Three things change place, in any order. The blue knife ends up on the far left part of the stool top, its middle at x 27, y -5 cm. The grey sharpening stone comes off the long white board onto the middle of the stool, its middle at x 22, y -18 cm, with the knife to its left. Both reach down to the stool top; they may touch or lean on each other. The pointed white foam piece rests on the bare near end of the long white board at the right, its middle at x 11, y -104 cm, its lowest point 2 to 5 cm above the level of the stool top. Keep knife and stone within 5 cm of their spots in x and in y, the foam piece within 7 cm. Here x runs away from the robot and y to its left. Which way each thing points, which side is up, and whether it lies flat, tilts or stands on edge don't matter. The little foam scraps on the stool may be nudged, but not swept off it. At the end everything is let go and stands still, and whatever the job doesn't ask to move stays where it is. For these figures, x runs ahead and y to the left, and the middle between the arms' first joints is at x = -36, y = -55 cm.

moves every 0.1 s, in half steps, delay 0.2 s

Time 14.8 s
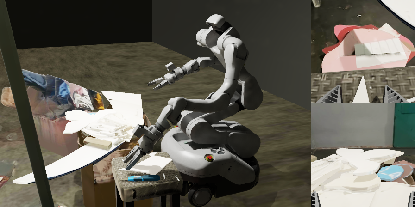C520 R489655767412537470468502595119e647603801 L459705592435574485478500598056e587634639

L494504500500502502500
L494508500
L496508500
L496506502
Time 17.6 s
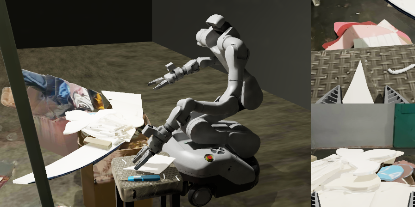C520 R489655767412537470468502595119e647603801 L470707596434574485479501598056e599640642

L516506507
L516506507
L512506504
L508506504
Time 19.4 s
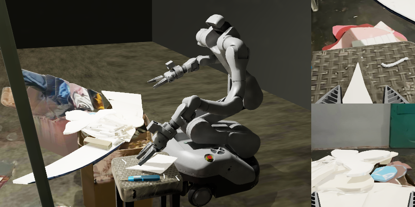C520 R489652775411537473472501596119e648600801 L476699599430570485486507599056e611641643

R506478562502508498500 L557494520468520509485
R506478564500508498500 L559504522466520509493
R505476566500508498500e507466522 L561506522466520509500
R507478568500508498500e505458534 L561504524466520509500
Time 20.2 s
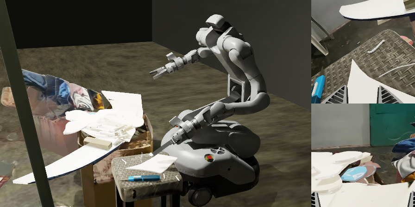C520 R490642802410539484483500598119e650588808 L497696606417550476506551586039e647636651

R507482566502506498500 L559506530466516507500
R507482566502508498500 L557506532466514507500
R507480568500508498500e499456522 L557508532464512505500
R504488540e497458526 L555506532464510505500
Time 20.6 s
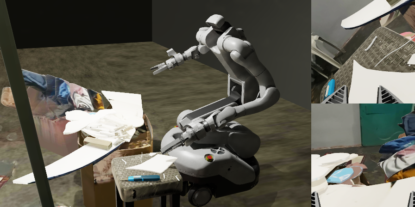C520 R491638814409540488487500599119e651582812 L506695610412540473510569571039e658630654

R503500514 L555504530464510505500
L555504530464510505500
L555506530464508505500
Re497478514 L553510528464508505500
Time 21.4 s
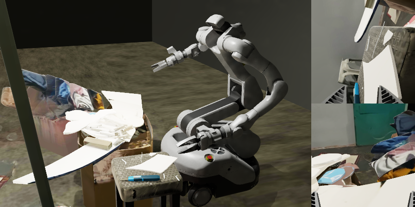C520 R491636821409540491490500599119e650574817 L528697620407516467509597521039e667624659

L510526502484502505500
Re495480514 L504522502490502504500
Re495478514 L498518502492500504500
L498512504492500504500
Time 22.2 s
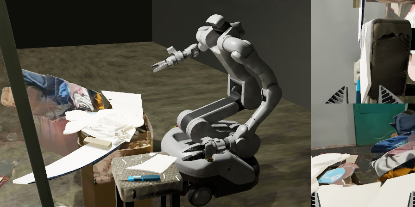C520 R491636821409541491490500599119e649572818 L532706620406507466506600505039e661630660

Re496484512 L498508504496500502500
Re496482512 L496504504
L496500504
L496496504
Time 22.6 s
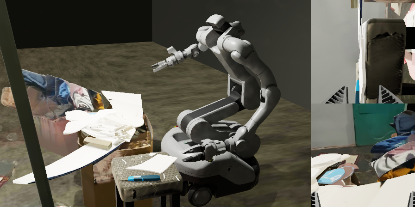C520 R491636821409540491490500599119e649571819 L533708621406506466505600502039e659632660

L496496504
L496498504
L496498504
L496498504
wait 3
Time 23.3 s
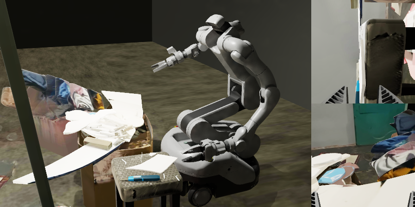C520 R491636821409541491490500599119e649570820 L532708621406505466505600502039e658632660

hold
L486498495
L472498491498502500500
L464498489
L464500487
L467500485
L467500485
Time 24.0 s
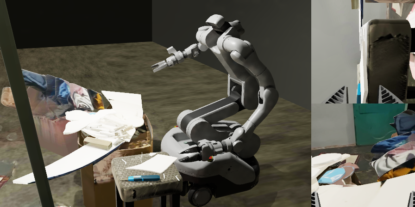C520 R491636821409541491490500599119e649570820 L526708620406505467504600501039e656634659

L480500489500500500461
L492500492500498500461
L500502494500498500482
L502502496
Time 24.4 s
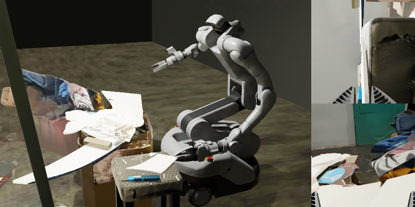C520 R491636821409541491490500599119e649570820 L522707618406504467504600501005e653635658

L502502496
L502502498
L502454498
L502406498
L506428500
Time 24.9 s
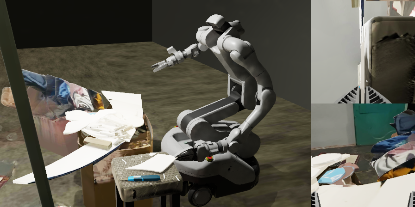C520 R491636821409541491490500599119e649570820 L521706618406504467504600501005e654635658

L508480504
L506502500
hold
hold
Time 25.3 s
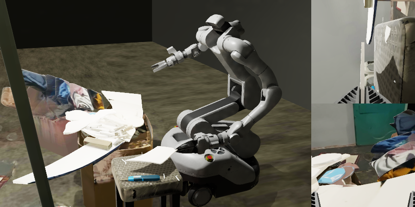C520 R491636821409541491490500599119e649570820 L521696618406504467504600501005e661630658

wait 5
L491484520500502500496
L484466543500504500496
L480458559500506500496
L482462563500508500496
L480464563500508500496
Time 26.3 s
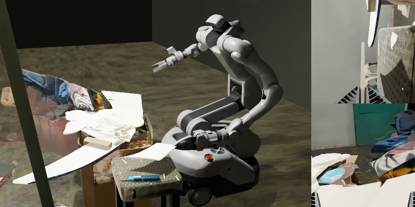C520 R491636821409541491490500599119e649570820 L519690624405504468504600501005e663628659

L478468563500508500496
L476468563500508500496
L474470563500510500496
L471474565500510500496
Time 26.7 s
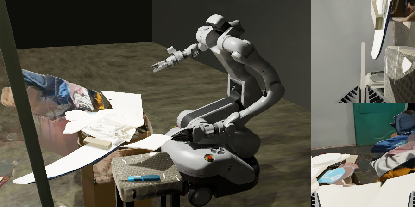C520 R491636821409541491490500599119e649570820 L515684636404505474505600501005e665627661

L471476567500510500496
L469478565500512500496
L467480565500512500496
L465482567500512500496e488514506
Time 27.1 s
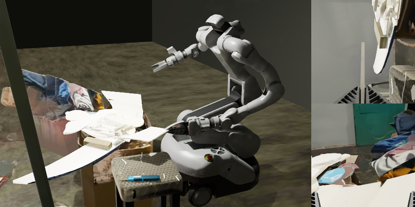C520 R491636821409541491490500599119e649570820 L510680647402505479505600501005e664628661

L463482565500512502496
L461484567500514502496
L461486569500514500496
L461486569500514500496
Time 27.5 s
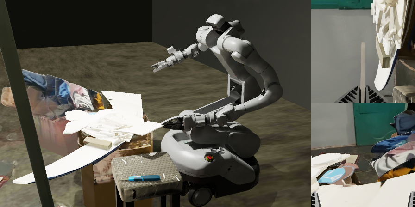C520 R491636821409541491490500599119e649570820 L503677661401506488506600501005e662630661

L461486569500514502496
L463486567498516502496
L463488567498516502496
L465490569500514500496
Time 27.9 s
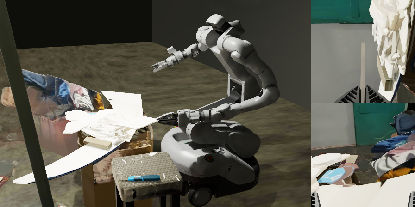C520 R491636821409541491490500599119e649570820 L497676672400506496506600501005e658633661

L467492571500514500496
L469490571500514502496
L469490571498514502496
L471494571498514500496
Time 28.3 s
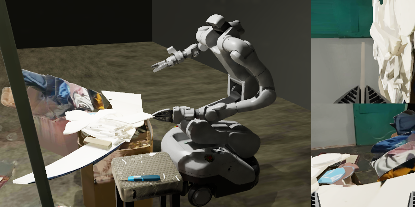C520 R491636821409541491490500599119e649570820 L491674685400507506507600500005e653636661

L471492571500514500496
L473494571500514500496
L475494571500514502496
L477496573500514502496
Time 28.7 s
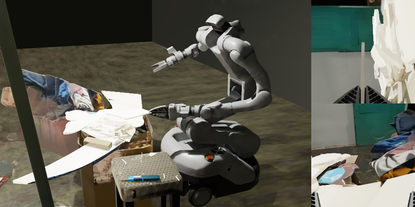C520 R491636821409541491490500599119e649570820 L486674699401507515507600499005e648640661

L477496573498514500496
L479496573498512500496
L479496573500512500496
L481498575500514500496
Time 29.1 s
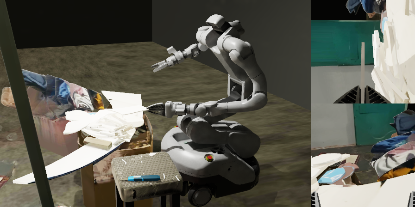C520 R491636821409541491490500599119e649570820 L482674713403508524507600498005e642643663

L481498573498514502496
L483498575498514502496
L483500575500514500496
L485498575500512500496
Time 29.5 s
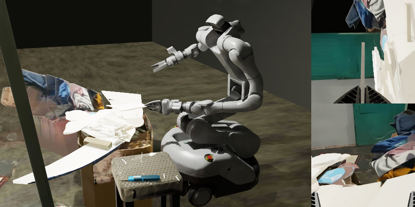C520 R491636821409541491490500599119e649570820 L479674729406508533508600497005e635646665

L487500576498512500496
L487500576498514500496
L487500574500514500496
L487500576500514502496
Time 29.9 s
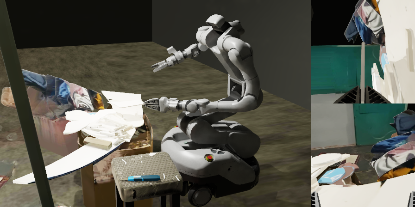C520 R491636821409541491490500599119e649570820 L476675743409509541508600497005e628649668

L487500578498512502496
L487498576498512502496
L487498576500512500496
L487502574500514500496
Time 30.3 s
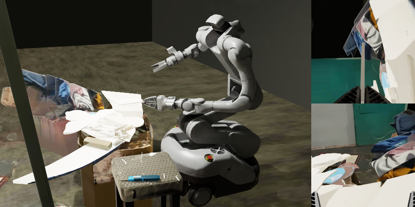C520 R491636821409541491490500599119e649570820 L474676758413509548508600496005e620650672

L487504574498514500496
L487506570498512500496
L487506570498510500496
L489510568498510500496
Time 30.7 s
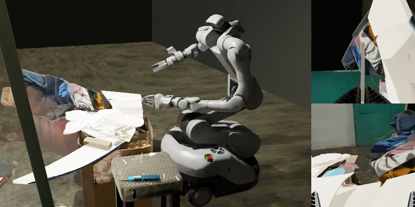C520 R491636821409541491490500599119e649570820 L472678771417510555509599495005e612651676

L489512566498510500496
L488514562498510498496
L488514562496510498496
L488518558496508498496
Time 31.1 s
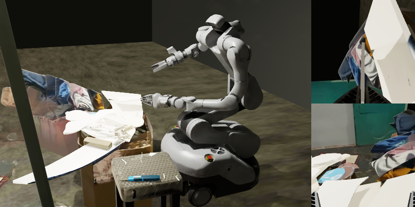C520 R491636821409541491490500599119e649570820 L470682783421513559511599493005e604651680

L488522556496508498496
L488522554496508498496
L488522552496506498496
L493510534498504500522
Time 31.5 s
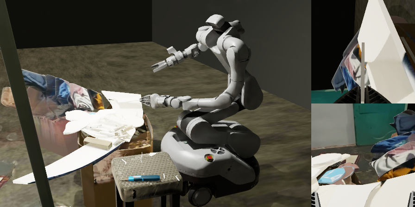C520 R491636821409541491490500599119e649570820 L469687792424516562513599490005e598650684

L495500514500502502522
L498496504500502502517
L500496504
L500496506
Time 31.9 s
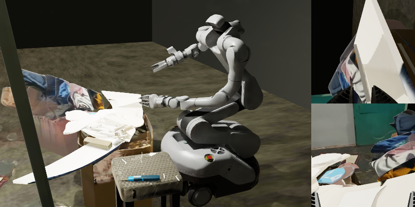C520 R491636821409541491490500599119e649570820 L467689797425517564513599489025e593649687

L500498504
L502498504
L502510504492500492500
L502522502485500483500
L502520504483500479500
L502520504481500477500
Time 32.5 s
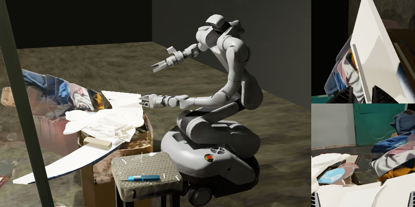C520 R491636821409541491490500599119e649570820 L467691797426523563517597485025e592649688

L502518502481500479500e474492505
L498516502483500479500e464488505
L503508486490500490500
L511494482
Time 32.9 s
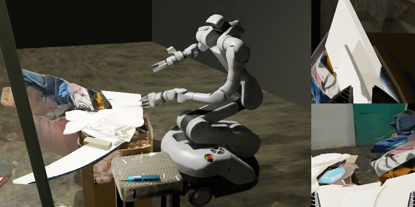C520 R491636821409541491490500599119e649570820 L468697798432543559533590472025e591648689

L521502483
L516506491
L514506493
L512504490
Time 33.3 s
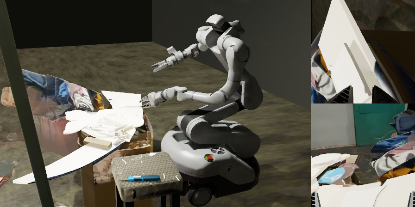C520 R491636821409541491490500599119e649570820 L470696795433546558534589470025e591648687

L512504490
L510504490
L512504490e503502486
L512504490e503502486
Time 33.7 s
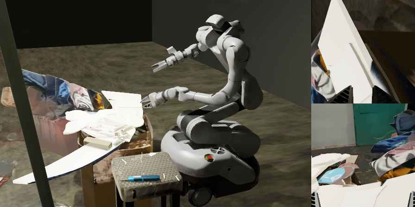C520 R491636821409541491490500599119e649570820 L472696793433546558534589469025e593649686

L506504488
L502502492
L502502496
hold
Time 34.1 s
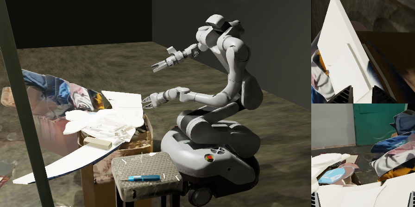C520 R491636821409541491490500599119e649570820 L474697792433546558534589469025e594649684

hold
hold
hold
hold
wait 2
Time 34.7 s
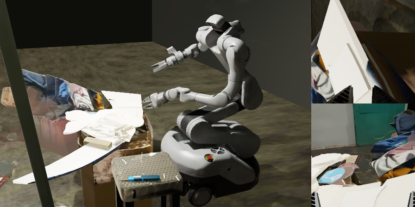C520 R491636821409541491490500599119e649570820 L474697792433546558535589470025e594649684

L500474490502494494500
L501446478506490490500
L499428476510488490500
L499432474508488490500
L495436470508488490500
L491438464510488490500
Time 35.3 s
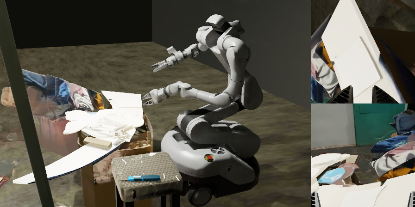C520 R491636821409541491490500599119e649570820 L474687787432549555542587475025e598650685

L488446453512486490500
L486454447512484488500
L482468441512484488500
L480474441512484490500
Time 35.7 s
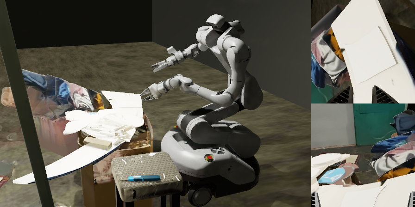C520 R491636821409541491490500599119e649570820 L472677778431550552551585486025e600650686

L478484437512484490540
L476490437512484490540e499500486
L474494435512486490532e495500484
L473494431510486490514
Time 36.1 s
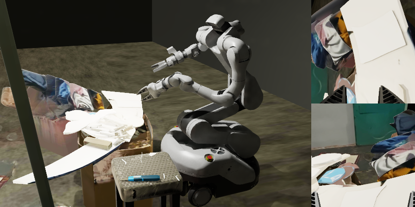C520 R491636821409541491490500599119e649570820 L468673766429551549558581500052e602651686

L473492433510484492507
L472488437512484492500
L474492437512484492500
L474492437512486492500e487498479
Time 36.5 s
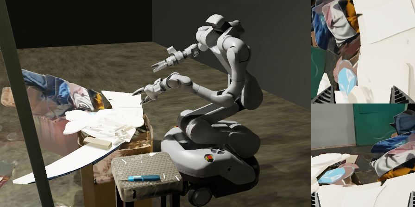C520 R491636821409541491490500599119e649570820 L463672750427552545564576514075e602651684

L474490437512486492500e483498475
L471492427510484492500
L473492431510484492500
L472490435512484492500
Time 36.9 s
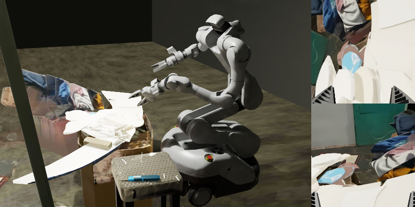C520 R491636821409541491490500599119e649570820 L458672737426553541566570528075e600651681

L470490437512484492500e477496477
L470494437512484492500e475496469
L471498429512484492500
L473498429512484492500
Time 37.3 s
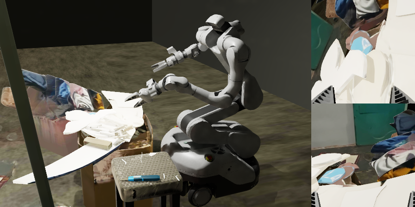C520 R491636821409541491490500599119e649570820 L453671724425554538566563541075e597650679

L472498435512484492500
L470498437514484493500e473492475
L470500437514484493500e473490467
L469502425512482492500
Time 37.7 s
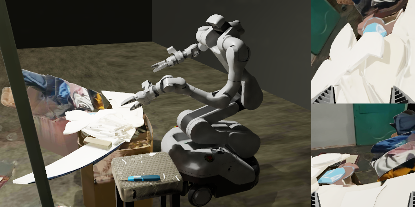C520 R491636821409541491490500599119e649570820 L449671712424555535565555553075e594649676

L469502429514482493500
L470502435516482493500
L470504439516482493500e471488475
L470506439516482491500e469486467
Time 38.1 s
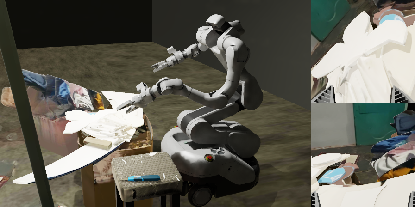C520 R491636821409541491490500599119e649570820 L443673696423556531559544568075e589648671

L469510427514482491500
L467508429514482493500
L469508435516482493500
L468508439516480493500
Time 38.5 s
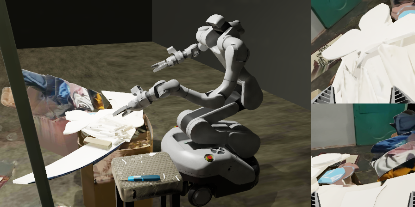C520 R491636821409541491490500599119e649570820 L438675683423558528553531579075e584645667

L468510439516480493500e471482477
L468510441518482495500e471480473
L469512427516480493500
L469512431516480493500
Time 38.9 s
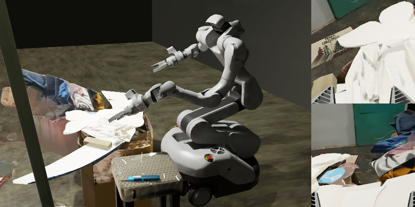C520 R491636821409541491490500599119e649570820 L433678671423558525543518589075e578642665

L466512441516482495500
L466516441516482495500
L477508467508490496500
L479512477504494498500
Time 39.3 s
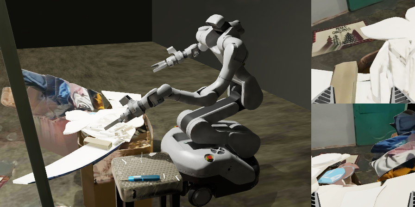C520 R491636821409541491490500599119e649570820 L428682659423560522532507594075e573639662

L477520475506494498500
L477522473506494498500e483482477
L483508485e491486482
L487510485
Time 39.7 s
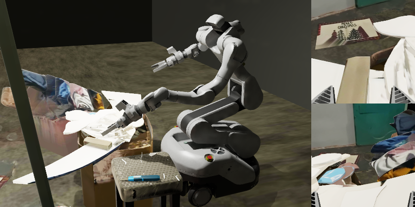C520 R491636821409541491490500599119e649570820 L424687653423560521526500596075e569636659

L486512491
L486512489
L488510492
L490506492
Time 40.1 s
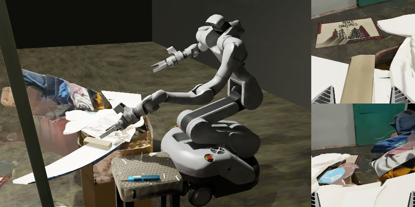C520 R491636821409541491490500599119e649570820 L423690651423561521526500597075e568634657

L490504494
L490504492
L490504494
L492504494
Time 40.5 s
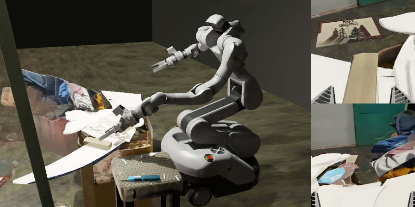C520 R491636821409541491490500599119e649570820 L421692650423561521526500596075e566633656

L492502496
L494498496
L494494496
L496494496
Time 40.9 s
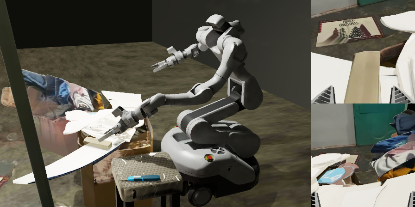C520 R491636821409541491490500599119e649570820 L421694649423561521526500596075e566632656

L496496498
L496496498
L498496498
hold
hold
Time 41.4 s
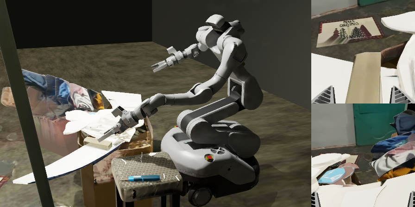C520 R491636821409541491490500599119e649570820 L420693649423560521526500597075e566632655

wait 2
L496502500
L492506500
L490506502
L492502502
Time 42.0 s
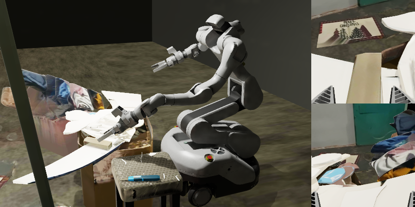C520 R491636821409541491490500599119e649570820 L420693649423560521526500597075e565632655

L490502502
L490504502
L490504504500502502500
L490502504
